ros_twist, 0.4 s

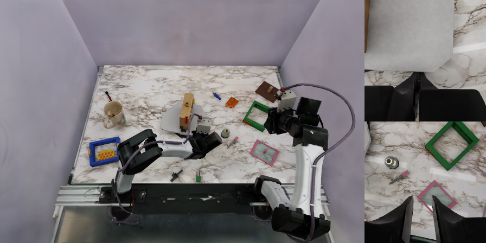R 236 -317 239, 72 16 -68, 23 -97 1, 29. L 267 -51 25, 79 -12 -60, -14 -99 0, 0. Camera -162 46 951, 50 -1 -87, -1 -100 1

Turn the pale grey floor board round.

right_twist: {linear: {x: 0.000, y: 0.002, z: -0.001}, angular: {x: 0.00, y: 0.00, z: 0.00}}
right_gripper: {position: 0.029}
left_twist: {linear: {x: -0.001, y: 0.001, z: 0.000}, angular: {x: 0.01, y: 0.01, z: 0.00}}
left_gripper: {position: 0.000}
